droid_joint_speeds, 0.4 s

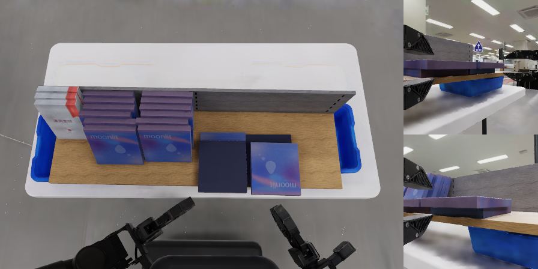R joints 13 -67 74 -112 -135 -35 64, 219 -210 122, 87 49 0, 0 0 -100, 39. L joints 2 59 -69 -110 -66 11 39, 235 43 118, 57 -82 -1, -1 1 -100, 37. Camera 165 3 1002, 30 1 -95, 2 -100 0

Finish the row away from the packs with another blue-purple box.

[0.00, 0.00, 0.00, -0.01, 0.00, 0.00, 0.00, 0.63, 0.05, -0.19, 0.00, -0.01, -0.03, 0.23, -0.14, 0.64]
